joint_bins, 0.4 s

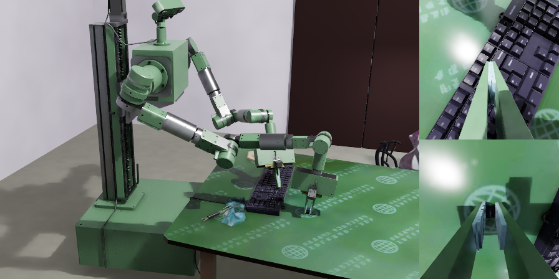R joints 153 -99 -62 -39 -30 104 85, 695 -296 17, -12 1 -99, -99 9 12, 14. L joints -121 -110 148 -74 -19 76 4, 578 -145 40, 19 -47 -86, -92 -38 0, 0. Torso joints 370. Base. Head -25 50. Camera 606 -1953 884, -16 93 -34, 99 17 0

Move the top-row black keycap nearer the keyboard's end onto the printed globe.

128 128 128 128 128 128 128 32 128 128 128 128 128 128 128 0 128 128 128 128 128 128
